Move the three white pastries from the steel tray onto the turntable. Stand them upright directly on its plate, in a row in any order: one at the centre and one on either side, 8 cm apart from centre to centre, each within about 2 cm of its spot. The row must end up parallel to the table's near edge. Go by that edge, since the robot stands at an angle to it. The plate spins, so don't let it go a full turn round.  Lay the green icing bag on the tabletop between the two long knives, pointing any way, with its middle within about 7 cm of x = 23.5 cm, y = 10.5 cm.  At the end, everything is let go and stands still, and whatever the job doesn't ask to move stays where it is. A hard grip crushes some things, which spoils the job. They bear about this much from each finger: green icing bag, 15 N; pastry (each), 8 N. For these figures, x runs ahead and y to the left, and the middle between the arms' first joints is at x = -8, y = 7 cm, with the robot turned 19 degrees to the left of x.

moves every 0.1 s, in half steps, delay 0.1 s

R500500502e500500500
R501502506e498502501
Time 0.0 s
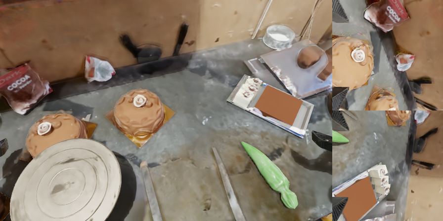C555 R607625325459558570586499551108e618638225 L385627318519558579598499478108e394623203

R501506513500502498500e497502503
R500510518e495504505
R496512524503500497500e495506505
R497512532505502497500e492506506
R498516536505502497500e489508510
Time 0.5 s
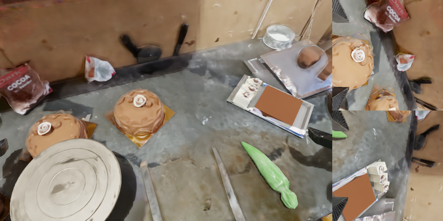C555 R607627330462558572587496549108e618638226 L385627318519558579598499478108e394623203

R494516542505502497500e489508512
R491518547507504497500e489508514
R488516551507504497500e488508516
R485518554507504497500e488508518
R482514559509504498500e485508519
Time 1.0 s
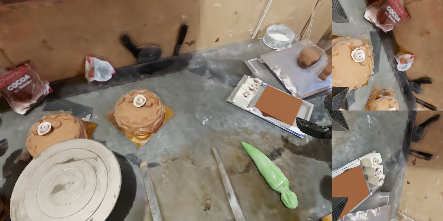C555 R606630342467555577588490545108e615640229 L385627318519558579598499478108e394623203

R479514561511504498500e483510519
R477512564513506499500e483510519
R472512565512508501500e483510521
R468508564512508501500e482508524
R466504566514508501500e480508524
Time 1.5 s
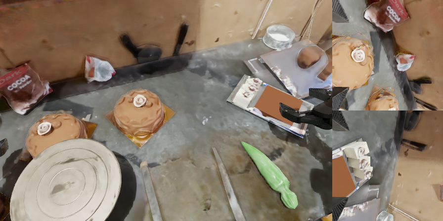C555 R602633358473547584591483538108e611642234 L385627318519558579598499478108e394623203

R462502565514510503500e480508524
R461504563513512505500e479508526
R459500560513512507500e479506526
R460500556513514507500e479506528
R460498554513516507500e477506527
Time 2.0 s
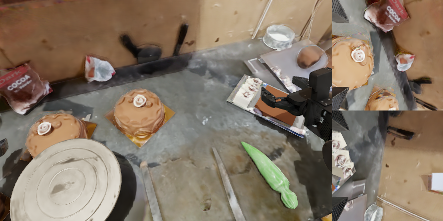C555 R594632375484533593596482522108e606644241 L385627318519558579598499478108e394623203

R457500550510516511500e477504527
R461502544509518512500e477504527
R464502539508520510500e478504526
R464510532505520512500e478502526
R464510529504520511500e478502526
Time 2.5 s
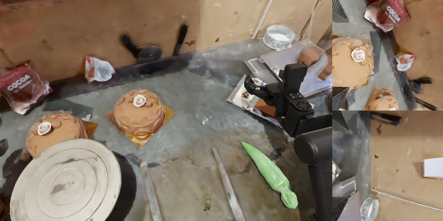C555 R586632386500524597599490503108e601644247 L385627318519558579598499478108e394623203

R470514522501522513500e478500526
R472516516501522513500e478500526
R475520511500522510500e478500524
R474526504495522511500e478500524
R475528500493522511500e478498524
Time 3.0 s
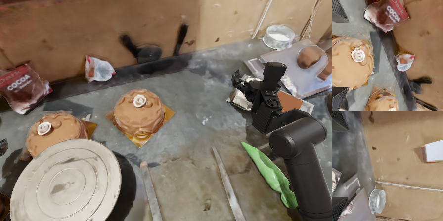C555 R582637389518526595598500481108e596644253 L385627318519558579598499478108e394623203

R479530495494522509500e478498522
R480532491492522508500e481498520
R481534485490522508500e481496520
R483530484490520506500e481496518
R484532480489518504500e484496517
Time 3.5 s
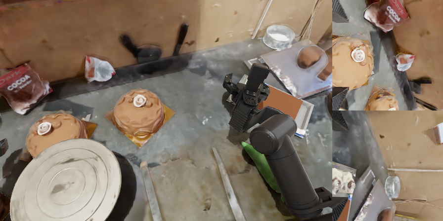C555 R579644386534534588592505462108e592644257 L385627318519558579598499478108e394623203

R485530478489518504500e484496517
R485528478489516504500e484496515
R485526478489514504500e487496513
R489522479491514502500e489496512
R491518479492512500500e489498510
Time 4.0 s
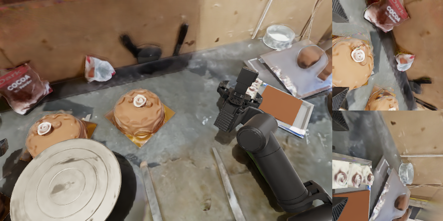C555 R577652379548543576584502446108e588643261 L385627318519558579598499478108e394623203

R490518481492510500500e490498508
R491512486494508501500e492498506
R494508490496504501500e495498505
R495506495e498500501
R497504497e498500501
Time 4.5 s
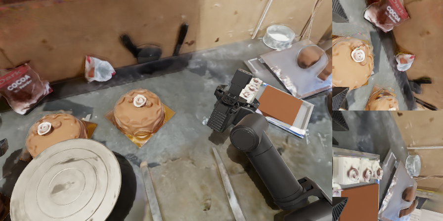C555 R576654376552547571581500441108e587643262 L385627318519558579598499478108e394623203

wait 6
R508508502500502500495
R515518506500502500495
R519524507500500500495
R521522505500500500494
R520522509498500500494e492508492
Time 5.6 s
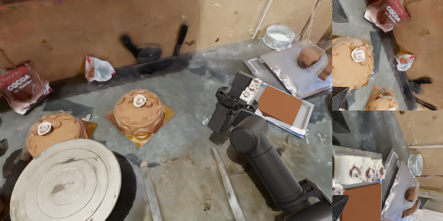C555 R577658377552548571581500441103e587643261 L385627318519558579598499478108e394623203

R517522514500500500494e485508494
R511526513500500500494
R514526511500502500494
R511526513500500500494
R509524514500500500494
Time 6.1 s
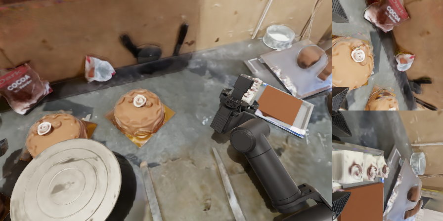C555 R581664380552547571581500441094e586644260 L385627318519558579598499478108e394623203

R509520512500500500494
R504508509500500500494
R501500504500500500494
R499496504500500500494
R500498502500500500494
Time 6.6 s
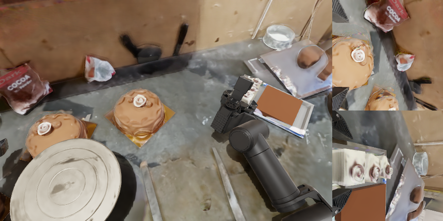C555 R582668381552548571581500441085e585644261 L385627318519558579598499478108e394623203

R501498502500500500494
R502498500500500498494
R502498500500500498494
R500500500500500500494
R500500500500500500494
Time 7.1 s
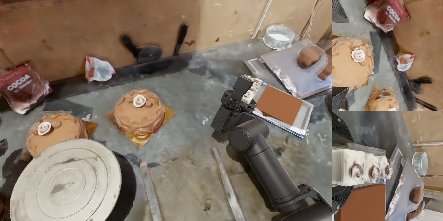C555 R582667381552548571581500441077e585644261 L385627318519558579598499478108e394623203

R500500500500500500494
R502500500500500500494
R502500500500500500494
R500500500500500500495
hold
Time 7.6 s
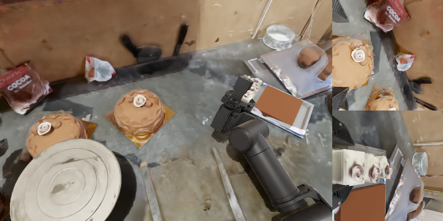C555 R582667381552548571581500441068e585644261 L385627318519558579598499478108e394623203

hold
hold
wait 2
R500500500500500500495
R500500500500500500495
R500500500500500500494
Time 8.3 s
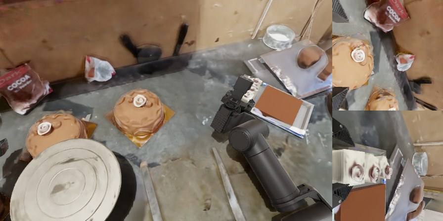C555 R582667381552548571581500441063e585644261 L385627318519558579598499478108e394623203

R500500500500500500494
R500500500500500500494
hold
hold
hold
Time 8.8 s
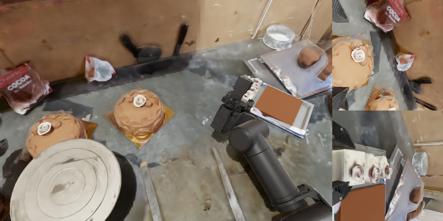C555 R582667381552548571581500441057e585644261 L385627318519558579598499478108e394623203

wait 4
R500494500
R500488500
R500468500
R500450500
R487420501502492500500
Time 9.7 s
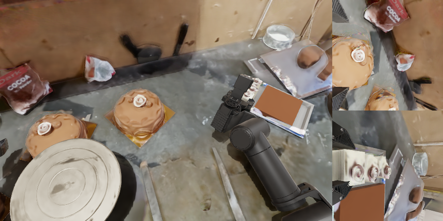C555 R582665381552548570581499441057e586643262 L385627318519558579598499478108e394623203

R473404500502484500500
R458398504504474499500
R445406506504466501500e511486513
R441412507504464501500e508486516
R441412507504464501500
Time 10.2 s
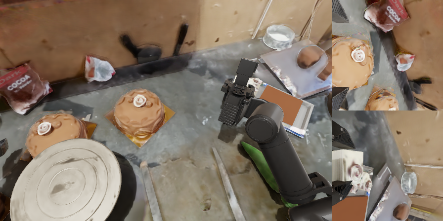C555 R571644381536549580592499460058e590639265 L385627318519558579598499478108e394623203

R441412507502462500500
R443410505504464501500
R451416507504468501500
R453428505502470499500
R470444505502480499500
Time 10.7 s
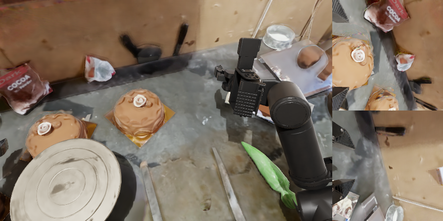C555 R556626382508549587600500491056e592633272 L385627318519558579598499478108e394623203

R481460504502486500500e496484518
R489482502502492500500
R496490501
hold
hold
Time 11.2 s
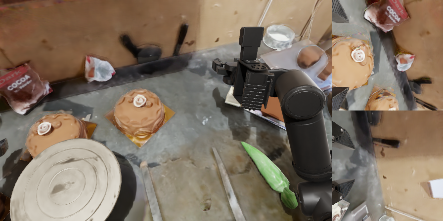C555 R553619382500547588600499500056e593629275 L385627318519558579598499478108e394623203

hold
R505510497500504500526
R511520496500508500526
R514528493500510502520
R512530493500510502508
R512530493498510500500
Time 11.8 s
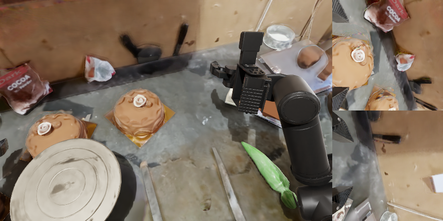C555 R555623382505547588600500494081e592632273 L385627318519558579598499478108e394623203

R514528493498510500500
R512528493500508500500
R512528493500508500500
R510530492500508500500
R510528492500510500500
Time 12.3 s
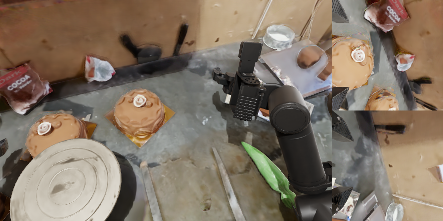C555 R559629380513547587599500485081e592636269 L385627318519558579598499478108e394623203

R510530492498510500500e484520482
R510530492498508500500e484520482
R512530493500508500500
R514528493500510502500
R510530492500508502500
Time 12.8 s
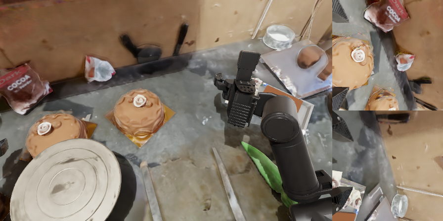C555 R562635379520547586597500478081e590640265 L385627318519558579598499478108e394623203

R510528492500508500500
R510528492498508500500
R508524494498508500500
R509522496500506500500
R507522496500506500500
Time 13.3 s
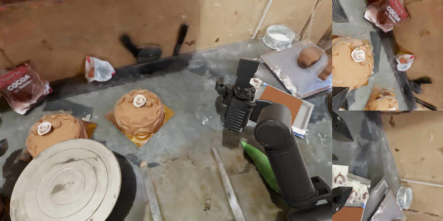C555 R565641378526547584596500471081e589642262 L385627318519558579598499478108e394623203

R505520495
R505518495498504500500
R505516495498504500500
R505514497500504500500
R505512497500504500500
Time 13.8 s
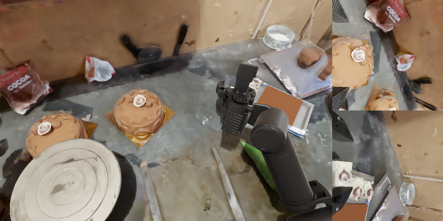C555 R567645377529547583594500466081e588644260 L385627318519558579598499478108e394623203

R503514497
R503512497500504500500
R503512497e489506495
R500510498
R502510499498502500500
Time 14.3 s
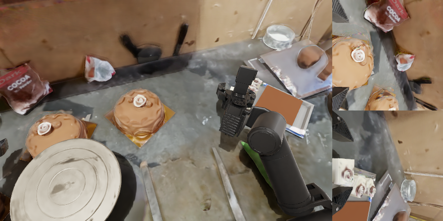C555 R568647376531547582593500464081e588645258 L385627318519558579598499478108e394623203

R504508499
R505508497500504500500
R505508497
R503512497500504500500
R502510499
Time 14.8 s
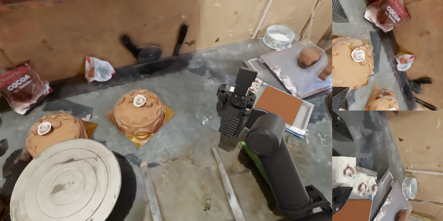C555 R569648376533547582593500462081e587645258 L385627318519558579598499478108e394623203

R500512498
R502508499498502500500
R500506498
hold
hold
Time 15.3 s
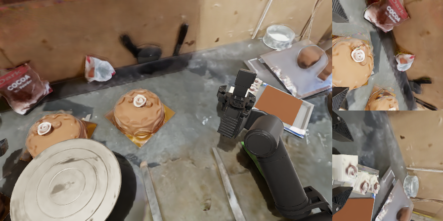C555 R570650375535548581592500461081e586646257 L385627318519558579598499478108e394623203

hold
R503510505
R505520512
R509526514500498500500
R509526512
R512524511500498498500
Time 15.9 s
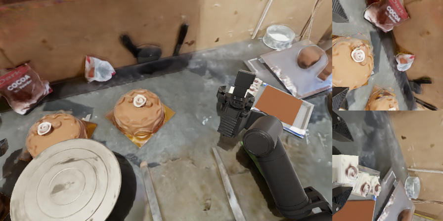C555 R571653378534548581592500461081e587646257 L385627318519558579598499478108e394623203

R508522510
R508518508
R504516507500498500495
R504516509500498500495e514494501
R506516508500500500494
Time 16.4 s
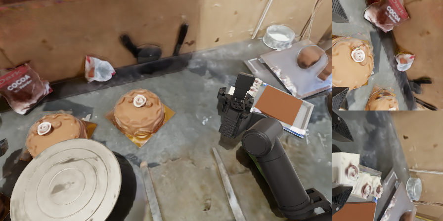C555 R572658380533547582593500463078e589645257 L385627318519558579598499478108e394623203

R504512507500500500494
R503510507500500500494
R503508507500500500494
R503508507500500500494
R503506507
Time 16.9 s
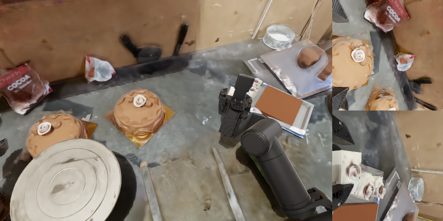C555 R573661382533548581593500462070e590645257 L385627318519558579598499478108e394623203

R501506506
R501506506
R501506504
R501506504
R501506504
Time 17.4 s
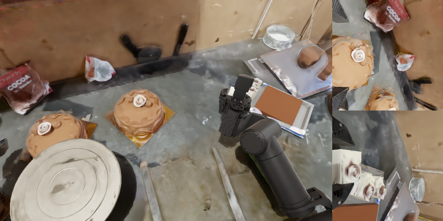C555 R574663383533548581593500462068e589645257 L385627318519558579598499478108e394623203

R501506504
R501506506
R501506506
R501506506
R499504504
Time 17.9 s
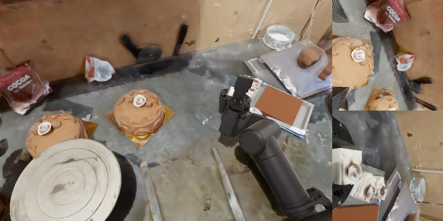C555 R574664384533548581593500462068e589644258 L385627318519558579598499478108e394623203

R500502502500500500495
R498500501500500500495
R498498501502500500494
R500500500502498499494e510496500
R500500500500498500494e510496500
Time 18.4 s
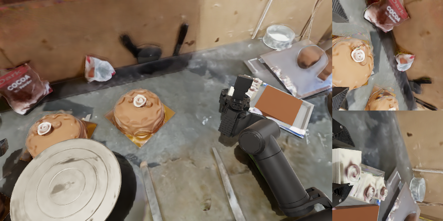C555 R574664384533547582593500462062e589644258 L385627318519558579598499478108e394623203

R500502500498500500494
R500500500
hold
hold
hold
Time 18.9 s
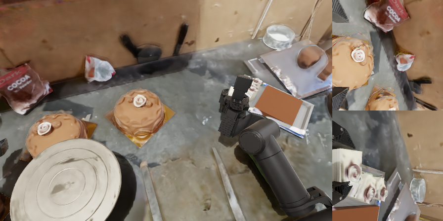C555 R574665384533548581593500463057e590644258 L385627318519558579598499478108e394623203

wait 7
R500494500
R502488500502500499500
R500470498
R499454498
R486428497502492500500
R477408494502484500500
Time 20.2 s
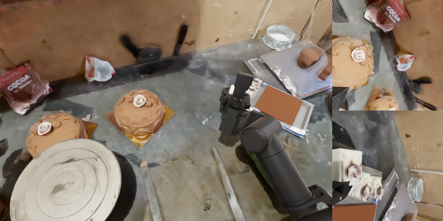C555 R573659383532548582593499464057e591643259 L385627318519558579598499478108e394623203

R460404495504474501500
R448410494504466501500
R443416491504462501500
R447414491504464499500
R446416493504464499500
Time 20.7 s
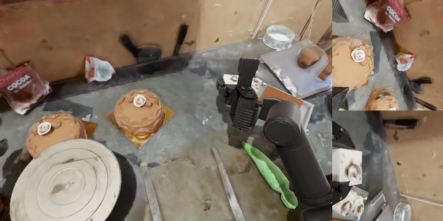C555 R560640380509548587600500490057e597637263 L385627318519558579598499478108e394623203

R442416492504462501500
R450422492504466501500
R458426494504472501500
R470446497502480500500
R480460499502486500500
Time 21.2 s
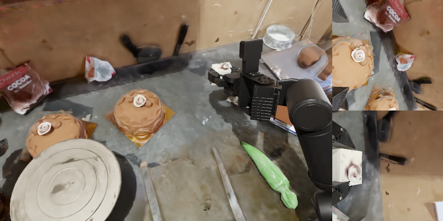C555 R546622378481547586598500521057e602629270 L385627318519558579598499478108e394623203

R491480502502492500500
R498490501
hold
hold
hold
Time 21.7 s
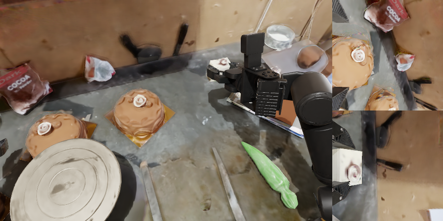C555 R545620378478547586597500525057e602627272 L385627318519558579598499478108e394623203

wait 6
R485498501500498500500e495498505
R445494497499490504500e485496513
R389486492500476510500e472492524
R332478479501462515500e461488534
R293468461502454517500e451482542
R260458437504444517500e439474547
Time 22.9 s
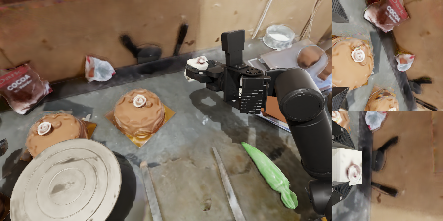C555 R515616374454543578588509547057e595624278 L385627318519558579598499478108e394623203

R242452410505436514500e432464552
R239452379505432512500e426454554
R246456349508430508500e424446550
R264470323510428502500e422440545
R293486307511428498500e422434541
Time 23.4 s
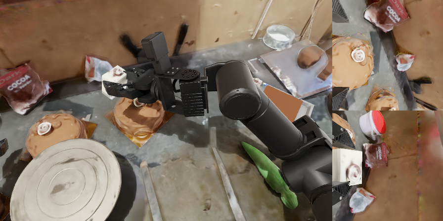C555 R451605341413533538544513589057e578613289 L385627318519558579598499478108e394623203

R327504303512430495500e426430534
R365528308513434489500e430428527
R400546322514440485500e436430520
R432558346514448483500e443436513
R457562377512458482500e451444507
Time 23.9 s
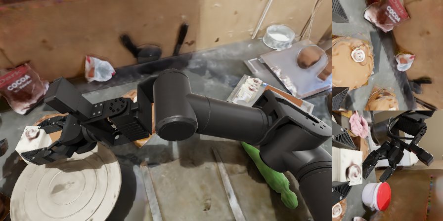C555 R421609298407537493494504600057e563599296 L385627318519558579598499478108e394623203

R477558406510466484500e462452503
R490548436509476488500e473464502
R496532466506486491500e484478500
R499516487503494495500e492490500
hold
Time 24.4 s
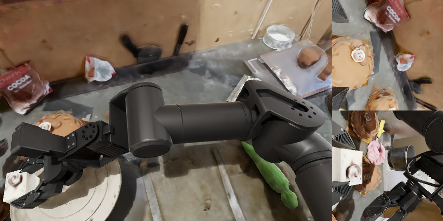C555 R416620280416547474471500596057e555590297 L385627318519558579598499478108e394623203

hold
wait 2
R494512499
R486520497
R487520495
R491522496
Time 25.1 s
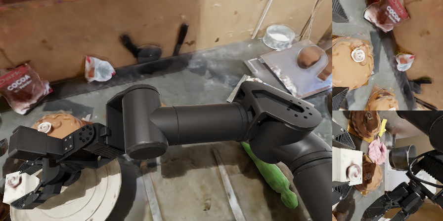C555 R415623280416548475471499596057e554591296 L385627318519558579598499478108e394623203

R495524497
R497518497
R499508498
R500506498498500500521
R500506498498500500521
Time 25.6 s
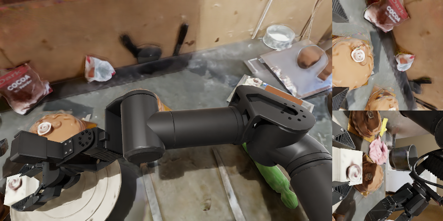C555 R413625279416548475471499596059e553592296 L385627318519558579598499478108e394623203

R500504498500500500517
R500502500500500500507
hold
hold
hold
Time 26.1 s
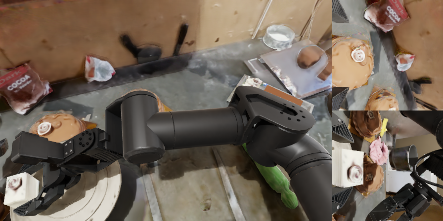C555 R413626279416548474471500596078e554592296 L385627318519558579598499478108e394623203

hold
R514480503
R527458508
R543426518e542448512
R553408521e553438512
R546412540504516501500
R537424552502532500500
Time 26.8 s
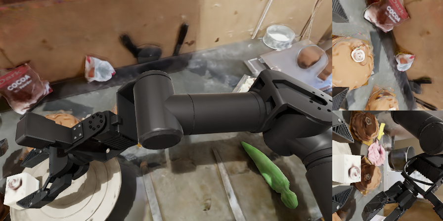C555 R423611283415548478475501597078e561584298 L385627318519558579598499478108e394623203

R533432551502538500500
R533430551503538503500
R520454527501520502500
R508482508e508484500
hold
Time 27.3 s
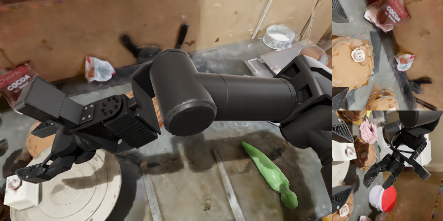C555 R429599292412547498498501600078e567579298 L385627318519558579598499478108e394623203

hold
hold
hold
R500500510500504500500e502498500
R499504539500514502500e506500499
R503514585497528505500e515506499
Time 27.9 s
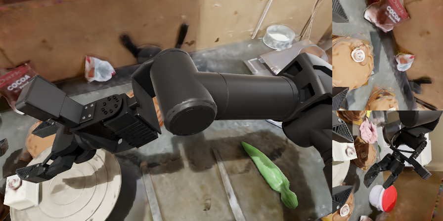C555 R429599295411546501502500600078e569579298 L385627318519558579598499478108e394623203

R514526631492544506500e523510499
R533542672490558508500e529514499
R563558704490568508500e535518498
R604578728491580504500e540520497
R651594741489590502500e542520496
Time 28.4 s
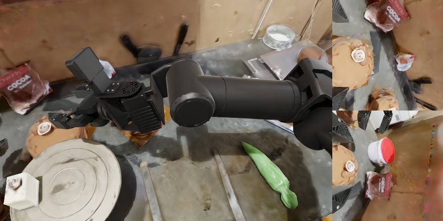C555 R441608340421541545553509584078e575581298 L385627318519558579598499478108e394623203

R701606737490596500500e545522492
R636572637495558497500e530514495
R665578621493560494500e530514495
R740588641493586494500e537516492
R691576603496564493500e530512493
